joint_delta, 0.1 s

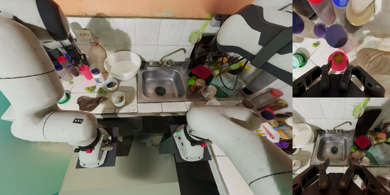R joints -5 -64 -5 -163 0 126 -9, 350 -345 564, 47 1 -88, 2 -100 0, 70. L joints -4 28 26 -107 -16 130 -20, 595 523 307, 0 0 -100, 76 -65 0, 56. Camera -110 6 882, 53 -5 -85, -5 -100 3

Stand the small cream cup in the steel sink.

R540516593468547535594473 L485426510459548475562499
